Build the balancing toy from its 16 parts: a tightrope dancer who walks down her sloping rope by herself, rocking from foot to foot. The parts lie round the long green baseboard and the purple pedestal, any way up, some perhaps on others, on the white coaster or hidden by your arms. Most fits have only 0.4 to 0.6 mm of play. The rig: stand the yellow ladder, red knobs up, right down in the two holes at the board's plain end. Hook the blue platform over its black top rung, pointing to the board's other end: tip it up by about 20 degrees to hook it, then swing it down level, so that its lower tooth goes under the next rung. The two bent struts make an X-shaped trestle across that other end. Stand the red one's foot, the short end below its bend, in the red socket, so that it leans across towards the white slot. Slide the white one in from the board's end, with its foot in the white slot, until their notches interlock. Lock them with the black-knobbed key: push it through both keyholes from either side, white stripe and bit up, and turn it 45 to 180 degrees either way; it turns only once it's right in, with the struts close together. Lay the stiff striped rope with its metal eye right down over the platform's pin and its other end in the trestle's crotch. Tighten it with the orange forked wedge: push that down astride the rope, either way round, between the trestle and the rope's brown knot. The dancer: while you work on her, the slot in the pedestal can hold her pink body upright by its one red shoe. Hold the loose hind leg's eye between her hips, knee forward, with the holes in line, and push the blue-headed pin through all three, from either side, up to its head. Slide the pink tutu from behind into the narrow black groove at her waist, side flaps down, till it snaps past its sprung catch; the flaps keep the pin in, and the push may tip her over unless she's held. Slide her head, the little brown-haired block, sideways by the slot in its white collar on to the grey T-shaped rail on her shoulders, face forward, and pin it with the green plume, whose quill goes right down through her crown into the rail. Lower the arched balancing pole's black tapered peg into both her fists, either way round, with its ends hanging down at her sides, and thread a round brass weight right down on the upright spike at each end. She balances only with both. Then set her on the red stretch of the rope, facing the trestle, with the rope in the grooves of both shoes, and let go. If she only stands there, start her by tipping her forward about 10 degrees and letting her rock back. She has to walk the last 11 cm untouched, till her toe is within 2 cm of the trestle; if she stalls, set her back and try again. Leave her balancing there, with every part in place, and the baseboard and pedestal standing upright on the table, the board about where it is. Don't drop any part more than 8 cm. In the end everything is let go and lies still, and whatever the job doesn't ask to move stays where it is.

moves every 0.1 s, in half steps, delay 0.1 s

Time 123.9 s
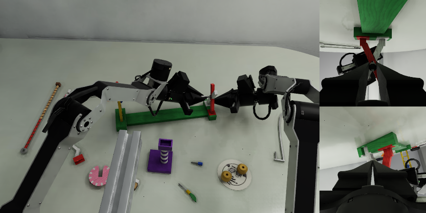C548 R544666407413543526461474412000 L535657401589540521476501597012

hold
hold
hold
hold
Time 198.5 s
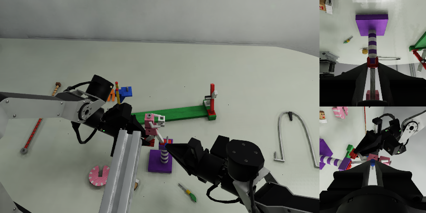C548 R499631336421520558475403499009 L490649351582557495507498600017

R460512499
R468508506
R471504508
R477504508
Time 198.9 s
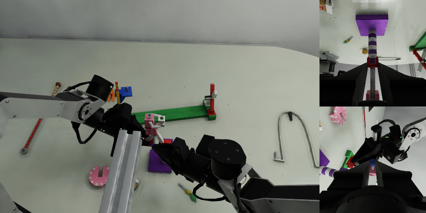C548 R493632336420521556474403500009 L490649351582557495507498600017

R480504505
R486504505
R493502509
R497502514
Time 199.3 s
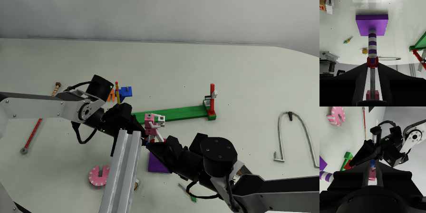C548 R490633337420521556474403500009 L490649351582557495507498600017

R499502516
R501502512
R501502508
hold
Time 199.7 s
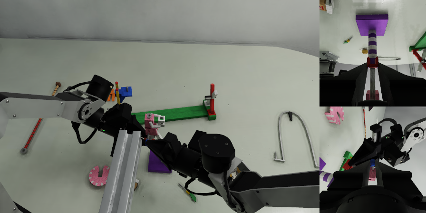C548 R490633339420522556474403500009 L490649351582557495507498600017

hold
hold
hold
R500500504
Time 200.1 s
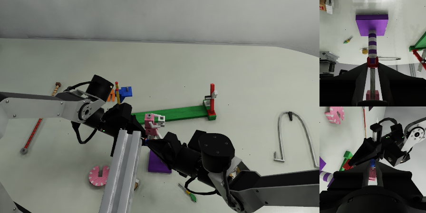C548 R490633339420522556474403500009 L490649351582557495507498600017

R502500506502502500492
R502502506
R500504504
R500502504
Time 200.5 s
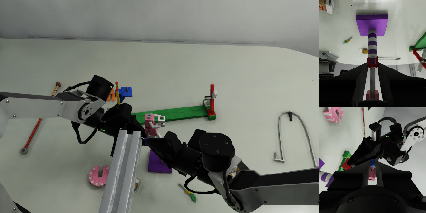C548 R490633340420521556475403500009 L490649351582557495507498600017

R500498504
R502496504
R504498504
R504502504
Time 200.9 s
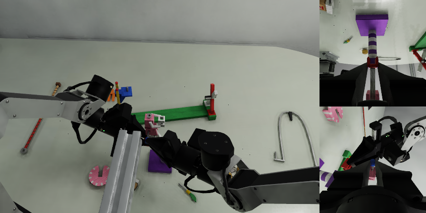C548 R490633341420521556474403500009 L490649351582557495507498600017

R502504502
R500506502
R500506502
R500504502
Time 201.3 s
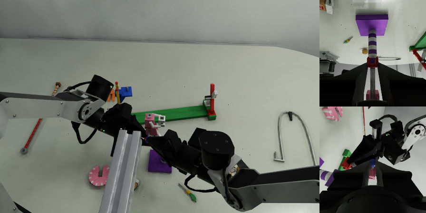C548 R490633341420521557475403500009 L490649351582557495507498600017

R498500502
R500496502
R500496502
R502498502
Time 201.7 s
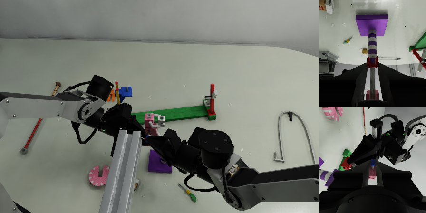C548 R490633342420521557474403500009 L490649351582557495507498600017

R504502502
R502504502
R502506502
R500504502
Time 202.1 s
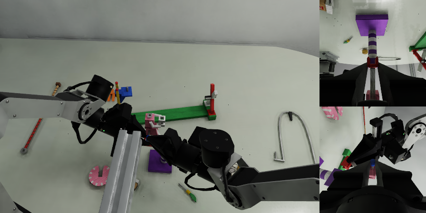C548 R490633342420521557474403500009 L490649351582557495507498600017

R498504502
R500500502
R500498502
hold
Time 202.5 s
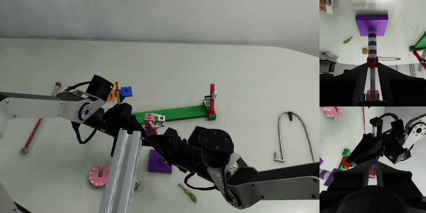C548 R490633343420521557475403500009 L490649351582558495507498600017

hold
hold
hold
R502500504
R503500508498500500492
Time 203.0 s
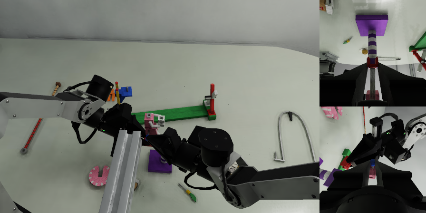C548 R490633343420521556474403500009 L490649351582558495507498600017

R503500510
R503498510
R503498508
R503498510
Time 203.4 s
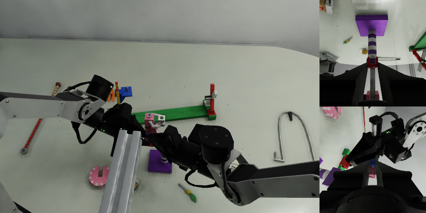C548 R490633344420522556474403500009 L490649351582558495507498600017

R503502510
R503502510
R501502510
R501502510
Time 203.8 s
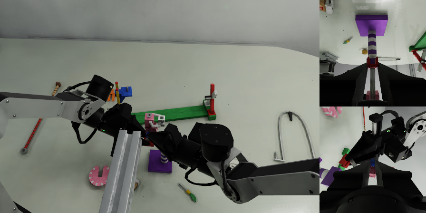C548 R490633345420521556475403500009 L490649351582558495507498600017

R501500508
R501500508
R501500508
R501500508
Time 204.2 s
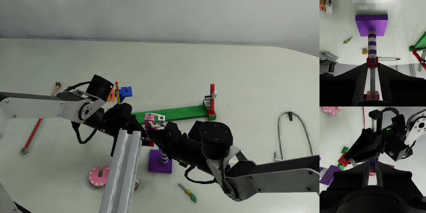C548 R490633346420521556475403501009 L490649351582558495507498600017

R502500506
R502500504
hold
hold
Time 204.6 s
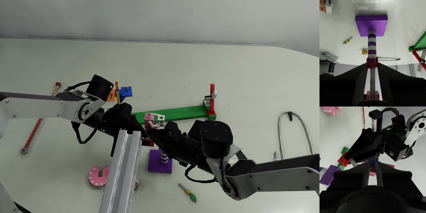C548 R490633347420521555475403500009 L490649351581558495507498600017

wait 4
R500500502500500500514 L500500500500500500514
R500500500500500500512 L500500500500500500512
R500500498500500500508 L500500500500500500509
R498500496
R498500496
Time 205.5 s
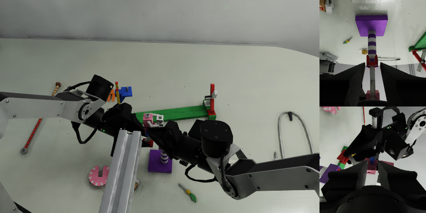C548 R490633347420521556475403501019 L490649351581558495507498600028

R498500494
R498498494
R498500496
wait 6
R503498488 L490494501
R508498475 L480484503
R507496463504494498500 L464476507500492500500
R505498458506490494500 L457468511502486498500
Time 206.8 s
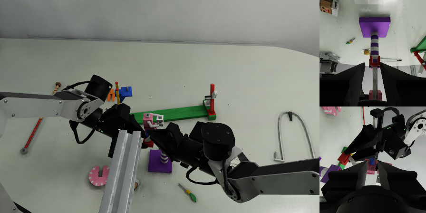C548 R491632344420521555474403499019 L487648351581558494507500600028

R497496456509484491500 L447466510502478500500
R489494455513478489500 L438468509502470500500
R483492459519474487500 L437466511504464500500
R477490462521472486500 L435466511504460500500
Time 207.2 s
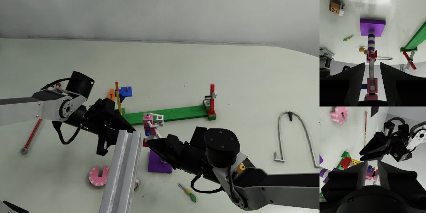C548 R490632336414523546467407485019 L478643351581558507490502599028

R475492464521470488500 L437466511506458500500
R473488466523470488500 L435466511506458500500
R474496468521470486506 L434466509506458500500
R471500466519470487506 L434466507506458502500
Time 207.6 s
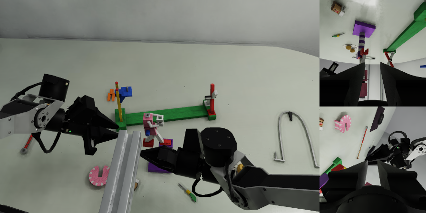C548 R485631329409526531463415463021 L467637353576558528464502593028

R468510468515470487505 L434468505506458502500
R464518469513468485500 L436468505506458500500
R460528471511466481500 L434468505504458500500
R458532471511466481500 L434468505504458500500
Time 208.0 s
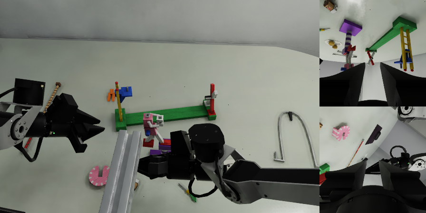C548 R479633323407533514465424445026 L456633353566558548440502580028

R458534469511466483500 L434466507506456500500
R459536465509464483500 L434466505506458502500
R463536465507464485500 L436466503504458502500
R465534466509466487500 L436466503504458500500
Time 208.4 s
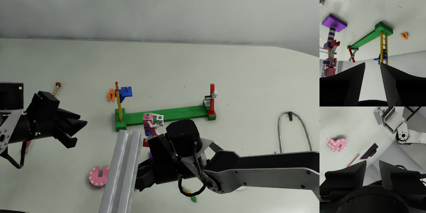C548 R472639317409542495473434430026 L444628354549559564420502560028

R468536478513470485500 L436464505506460500500
R471536486517474485500 L434466505504458502500
R476536500521480482505 L434466503502458502500
R482538507525484480505 L438464503504460500500
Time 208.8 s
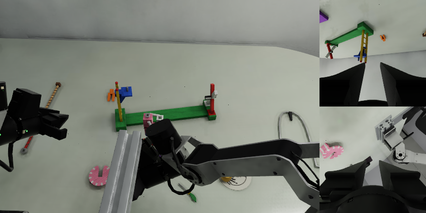C548 R467646314416552485481446418028 L433623354530559575407501537028

R487536517527486480500 L436466503504458500500
R489534519529486480500 L436468501502458502500
R491532519526486478500 L442470500502462502500
R493532517526484478500 L448472500502466500500
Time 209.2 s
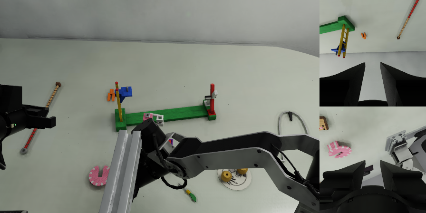C548 R465652317426566489484468407030 L422618355509558581401501510028

R495530516526482478500 L456478499502472500500
R497530514524480478500 L462482501502476502500
R499526514524480478500 L476490500500486500500
R501526514524480478500 L490494499500494500500
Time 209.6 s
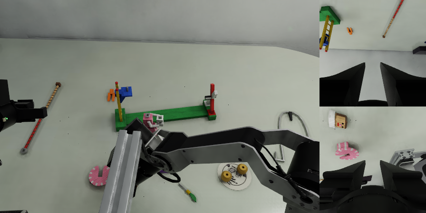C548 R465658321438578494495488401030 L416614355497557582400501496028

R503524512522478478500 L494498498
R505524510520476476500 L496498500
R507522510518476477500 L496498500
R507522510518476477500 L496500500
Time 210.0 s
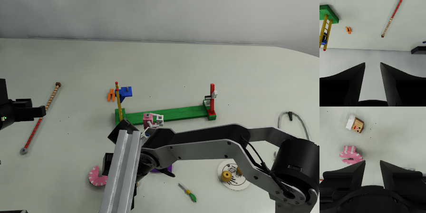C548 R466662323451587498512504401030 L415614355497557582400501496028

R509520511518474477500 L496500500
R509518509516474477500
R509516509516474477500
R511514507516472477500
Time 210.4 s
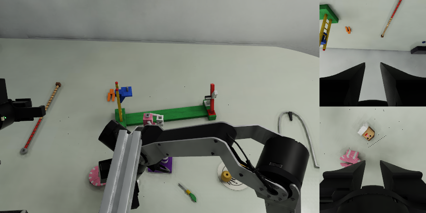C548 R468665325466594502532514406030 L415614355497557582400501495028

R511514507514472477500
R511512507512472477500
R513510507512472475500
R513510507510472475500
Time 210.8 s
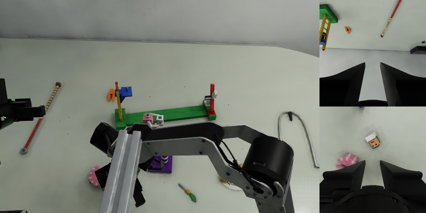C548 R471667327481598506553516417030 L415614355496557582400501495028

R513508507510470475500
R513506507510470475500
R513504507508470477505
R510502505506470477505
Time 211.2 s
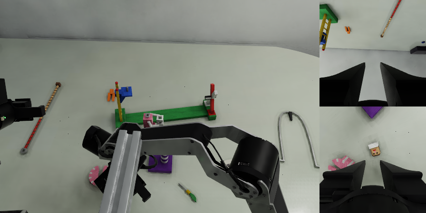C548 R474668328495599510572511432032 L415614355496557582400501495028

R508502503503484486500
R506502504503484486500
R511500507505478482500
R508500505505480484500
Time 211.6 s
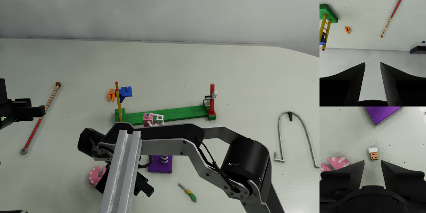C548 R476668329505599513583504444034 L415614355496557582400501495028

R506500504503484486500
R504500502501490492500
hold
hold
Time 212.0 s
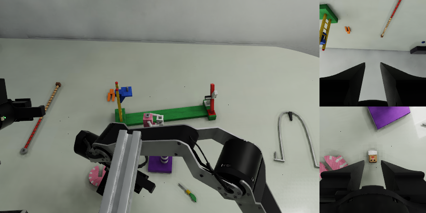C548 R477668329509598515587500450034 L415614355496557582400501495028

hold
R502512504
R504520506500502498500
R504518504
R506518502
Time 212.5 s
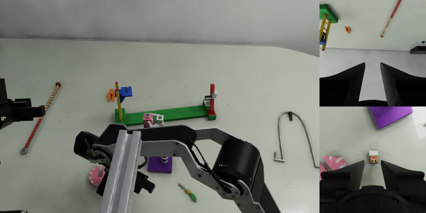C548 R477670329509598515587499450034 L415614355496557582400501495028

R504518502
R504520502
R506520500
R506518500
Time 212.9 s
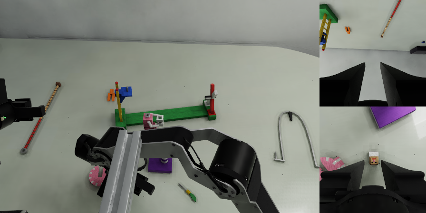C548 R476673330509598515587500450034 L415614355496557582400501495028

R504518500
R504514502
R504510502500500500466
R504504502500500500466
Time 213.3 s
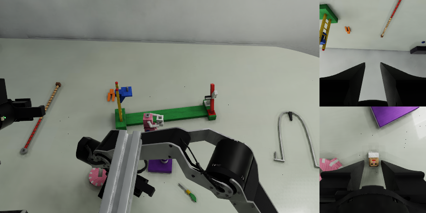C548 R476675329509598515587500450020 L415614355496557582400501495028

R504502502500502500480
R504502500500502500483
R504502502500502498483
R504502502500500498483
